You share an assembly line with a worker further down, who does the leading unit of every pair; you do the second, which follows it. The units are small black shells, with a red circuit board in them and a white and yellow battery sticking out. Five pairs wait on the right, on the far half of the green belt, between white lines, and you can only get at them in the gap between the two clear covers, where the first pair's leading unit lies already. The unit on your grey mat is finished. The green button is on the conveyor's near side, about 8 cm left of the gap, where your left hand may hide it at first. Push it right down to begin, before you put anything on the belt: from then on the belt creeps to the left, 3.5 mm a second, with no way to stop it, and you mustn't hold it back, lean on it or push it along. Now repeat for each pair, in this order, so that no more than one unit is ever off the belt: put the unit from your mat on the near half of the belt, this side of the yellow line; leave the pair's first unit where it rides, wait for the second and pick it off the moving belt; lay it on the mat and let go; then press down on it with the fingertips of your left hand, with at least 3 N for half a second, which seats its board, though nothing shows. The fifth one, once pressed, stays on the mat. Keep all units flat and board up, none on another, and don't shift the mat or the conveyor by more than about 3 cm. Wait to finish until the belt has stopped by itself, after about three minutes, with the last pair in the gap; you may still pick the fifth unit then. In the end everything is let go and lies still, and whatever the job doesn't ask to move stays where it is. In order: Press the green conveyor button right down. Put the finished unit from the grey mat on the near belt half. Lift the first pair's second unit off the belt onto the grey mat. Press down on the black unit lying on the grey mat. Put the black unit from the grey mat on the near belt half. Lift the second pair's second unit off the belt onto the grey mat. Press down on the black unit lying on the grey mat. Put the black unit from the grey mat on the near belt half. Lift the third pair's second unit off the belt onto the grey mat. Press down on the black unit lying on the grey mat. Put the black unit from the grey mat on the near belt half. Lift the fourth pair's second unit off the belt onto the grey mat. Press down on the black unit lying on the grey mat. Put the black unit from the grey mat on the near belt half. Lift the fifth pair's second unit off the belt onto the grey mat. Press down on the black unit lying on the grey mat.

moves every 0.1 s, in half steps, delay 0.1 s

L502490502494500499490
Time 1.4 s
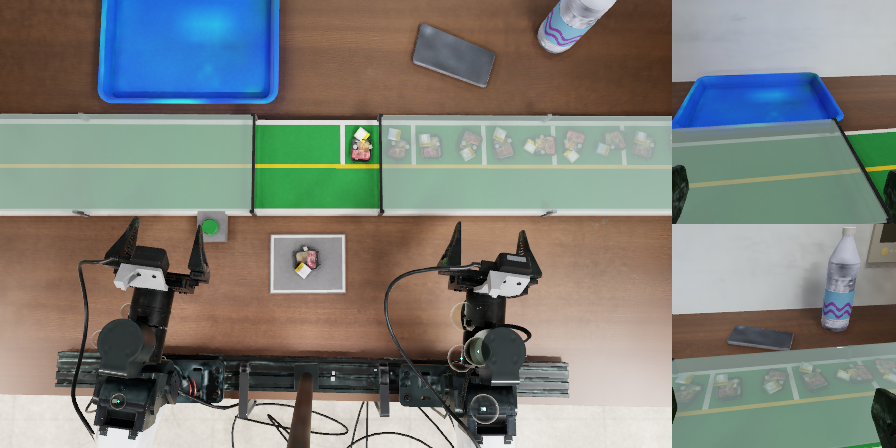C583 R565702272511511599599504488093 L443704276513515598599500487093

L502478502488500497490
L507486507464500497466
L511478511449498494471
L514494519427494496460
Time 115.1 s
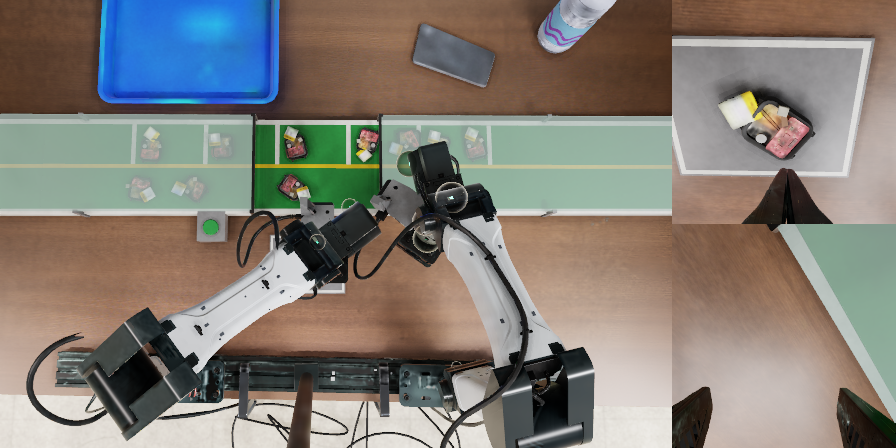C583 R544729273500600497558502581059 L498736261501600499600499500000

R504500498 L491526491495500507500
L491520491496500504500
L495512494
L500504498
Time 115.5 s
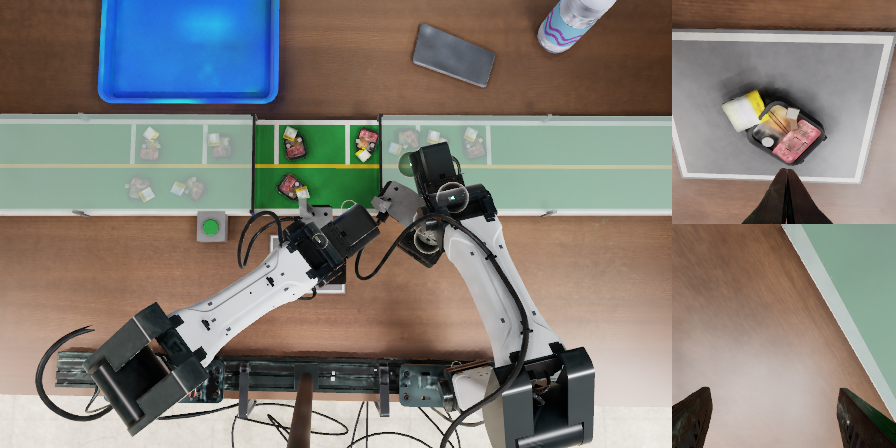C583 R545729272500600497558503582059 L497739260499600497600501500000

hold
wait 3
L502512498
L504522496
L501536494
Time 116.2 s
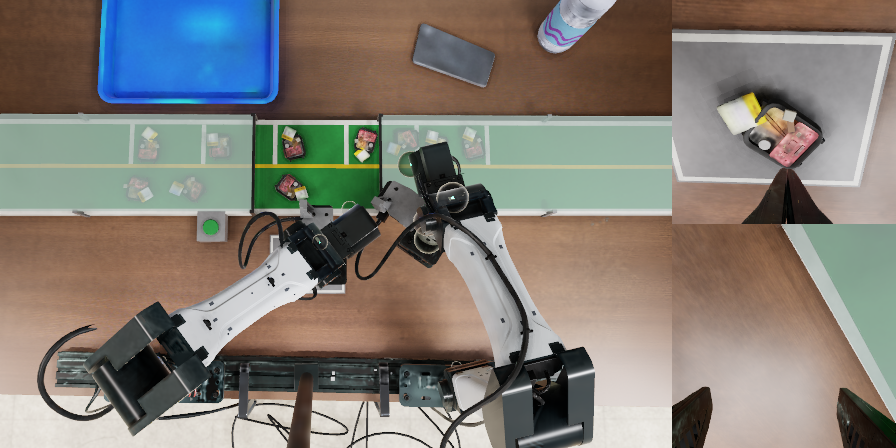C583 R545729272500600497558503582059 L498740260499600497600501500000

L497542494
L496536496
L496526496
L498516498
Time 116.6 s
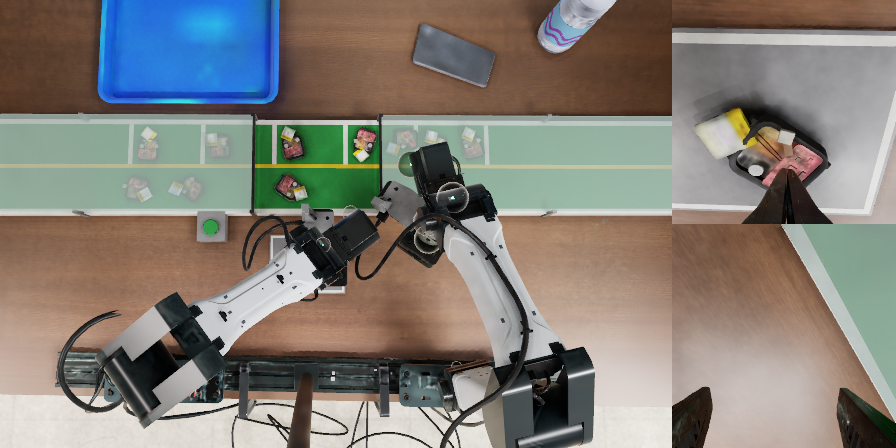C583 R545729272500600497558503582059 L498746259499600497600501500000

L498514498
L498514498
L498512498
L498512498
L498512498
L498512498
L498512498
L498512498
L498512498
L498512498
L498512498
L498512498
L498512498
L498512498
L498512498
L498512498
L500490502502500498500
L505466506504500496500
R498492502502500500500 L483446510504500496500
R498486504506500501500 L463424515506500495500
R488484503506500501500 L430414528507500491500
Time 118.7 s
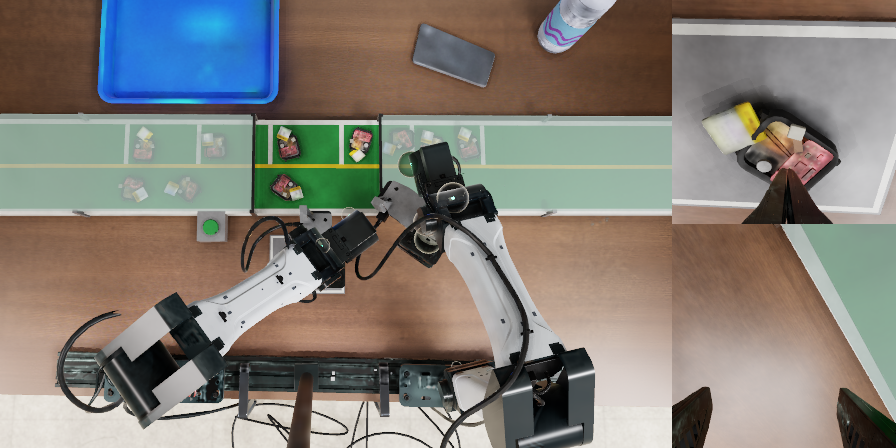C583 R545729273500600497558502582059 L496745258498600496600502500000

R480484496 L397418541507502491500
R449494488 L369436542506504495500
R420502485498502500500 L363448538506510497500
R387504476500504502500 L361458536506512499500
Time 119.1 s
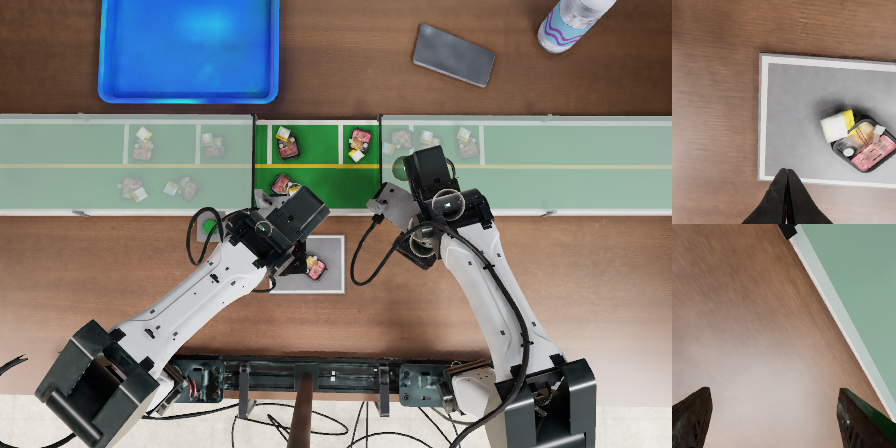C583 R541727271500600500556501583059 L479734264500600498600500506000

R371506467500510504500 L361462534504516500500
R360514456498512502500 L374468531504516500500
R355522455496516502500 L390474528506518499500
R368530464498518502500 L419482517504518502500
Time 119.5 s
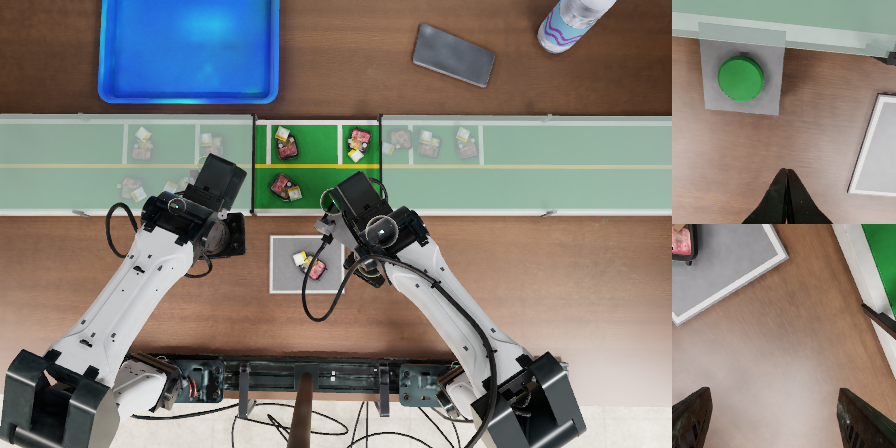C583 R520728264499600499553501585059 L457730271501600498600499508000

R385534468498518502500 L436490508500518502500
R425542471496516498500 L456496502498516502500
R453548470494514497500 L464500501498512502500
R474544480496512496500 L474504498498510502500
